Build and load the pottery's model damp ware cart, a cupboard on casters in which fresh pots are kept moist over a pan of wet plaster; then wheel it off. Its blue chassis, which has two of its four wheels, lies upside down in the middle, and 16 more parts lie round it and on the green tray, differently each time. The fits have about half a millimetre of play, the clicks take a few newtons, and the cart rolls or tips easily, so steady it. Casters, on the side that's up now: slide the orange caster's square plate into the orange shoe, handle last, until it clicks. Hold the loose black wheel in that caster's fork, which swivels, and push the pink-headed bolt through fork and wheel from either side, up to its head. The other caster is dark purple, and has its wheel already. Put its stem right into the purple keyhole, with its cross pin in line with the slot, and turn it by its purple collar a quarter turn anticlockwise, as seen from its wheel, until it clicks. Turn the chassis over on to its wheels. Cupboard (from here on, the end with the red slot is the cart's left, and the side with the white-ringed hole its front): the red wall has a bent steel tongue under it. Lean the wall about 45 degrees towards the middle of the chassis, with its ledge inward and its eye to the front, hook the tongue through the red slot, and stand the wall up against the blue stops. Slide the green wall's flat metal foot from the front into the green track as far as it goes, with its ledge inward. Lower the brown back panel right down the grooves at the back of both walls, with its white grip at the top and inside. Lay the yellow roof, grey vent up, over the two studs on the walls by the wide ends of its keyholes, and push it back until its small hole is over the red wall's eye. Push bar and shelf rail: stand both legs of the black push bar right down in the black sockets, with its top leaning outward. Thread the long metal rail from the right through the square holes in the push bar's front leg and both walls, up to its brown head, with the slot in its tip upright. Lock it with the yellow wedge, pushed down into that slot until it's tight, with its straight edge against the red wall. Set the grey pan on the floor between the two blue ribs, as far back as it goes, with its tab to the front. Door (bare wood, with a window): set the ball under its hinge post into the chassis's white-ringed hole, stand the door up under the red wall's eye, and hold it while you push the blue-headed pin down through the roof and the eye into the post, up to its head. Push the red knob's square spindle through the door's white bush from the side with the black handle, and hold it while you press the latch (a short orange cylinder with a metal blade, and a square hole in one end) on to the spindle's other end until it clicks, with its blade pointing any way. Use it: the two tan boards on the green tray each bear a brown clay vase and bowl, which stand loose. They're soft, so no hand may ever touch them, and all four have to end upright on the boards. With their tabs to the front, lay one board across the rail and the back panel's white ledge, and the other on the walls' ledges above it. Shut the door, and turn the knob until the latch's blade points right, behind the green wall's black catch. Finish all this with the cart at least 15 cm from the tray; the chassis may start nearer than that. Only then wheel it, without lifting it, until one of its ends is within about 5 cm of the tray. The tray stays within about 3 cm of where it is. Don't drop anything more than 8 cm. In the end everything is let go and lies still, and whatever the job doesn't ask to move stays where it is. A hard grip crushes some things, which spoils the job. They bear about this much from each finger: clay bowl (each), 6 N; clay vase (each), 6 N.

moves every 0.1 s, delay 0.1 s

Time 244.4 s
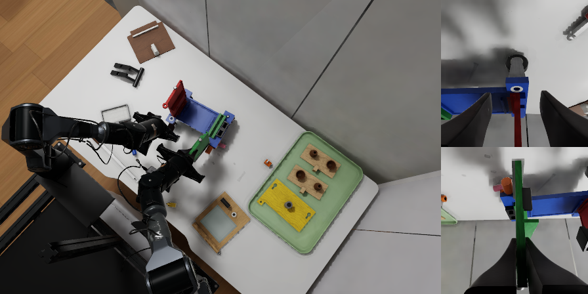C578 R478756301544568559420499561008 L452774331525587543414500552052

R503502502
R503501501
R502501500
R502501499
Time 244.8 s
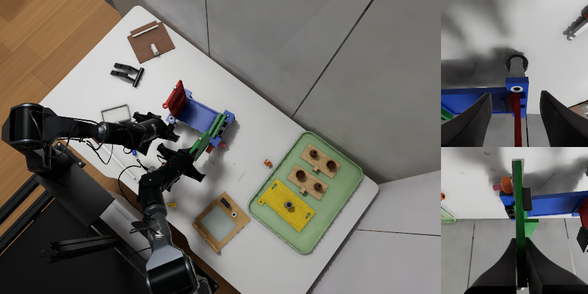C578 R478756302544568559420500560008 L452774331525587543414500552052

R501501499
R501501499
R501501499
R501501500
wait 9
L502507505500498500500
L504513508500496500500
L504514509500496500500
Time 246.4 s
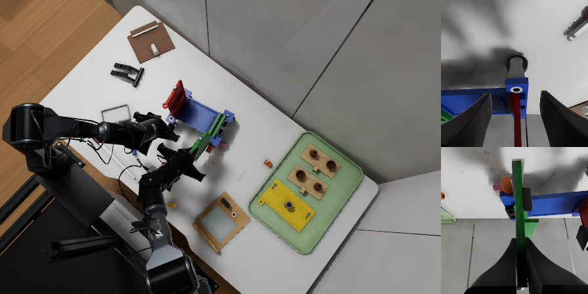C578 R478756302544567559420500560008 L452775331524587543414499550052

L504513508
L504511506
L504509506
L504508505
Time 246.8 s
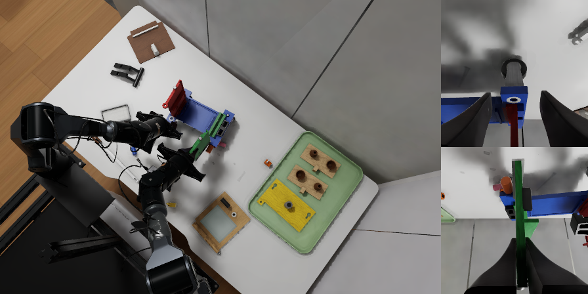C578 R478756302544567559420500560008 L453779334523587544412499548052

L503506504
L503506504
L503506504
L503507504
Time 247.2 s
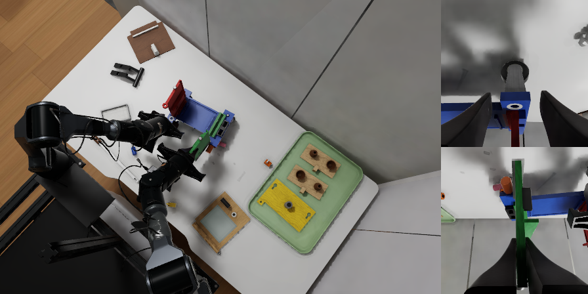C578 R478756302544567559420500560008 L454782335523587544412499548052

L502505503
L502502502500500499460
L501500501500500499460
L501500500500500499462
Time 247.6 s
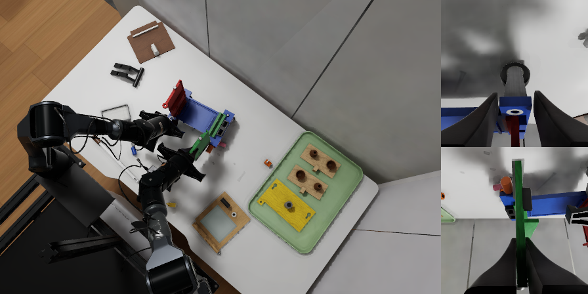C578 R478756302544567559420500559008 L454784336523587544412499548034

L501500500500500500471
L500500500500500500471
L500499500500500500471
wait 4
R502500502498499500493
R504499504497498501493
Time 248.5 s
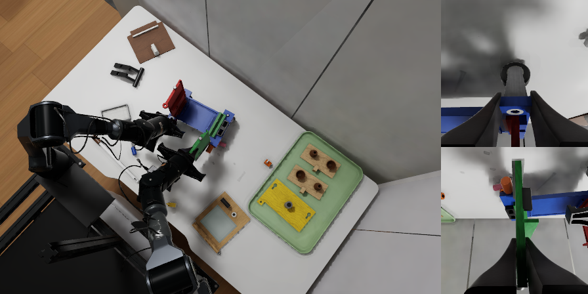C578 R478756302544567559419500559008 L454784336524587544412499548030

R505499506496497502493
R504499504497498503493
R503500503
R502501502
